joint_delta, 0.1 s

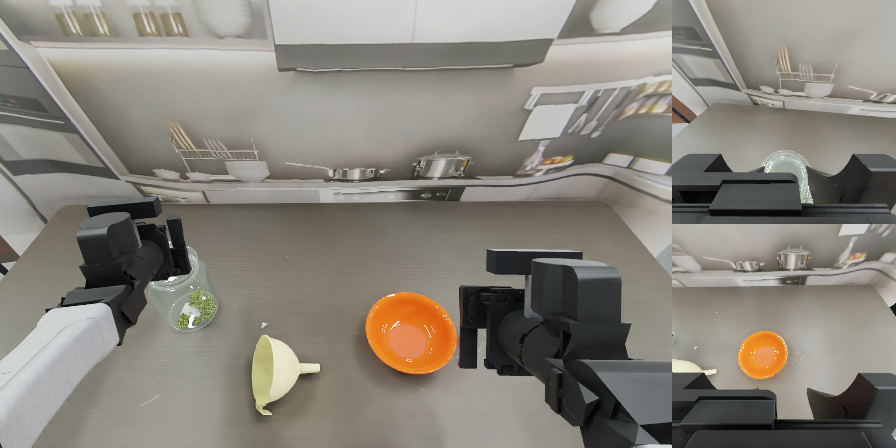R joints -1 73 71 -41 1 0, 338 -230 222, 73 -2 -68, -3 -100 0, 74. L joints 8 107 80 4 0 0, 545 299 179, 91 13 -39, 14 -99 0, 60. Camera 94 -16 694, 72 0 -69, -1 -100 0

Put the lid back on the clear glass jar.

L500492484489499502459
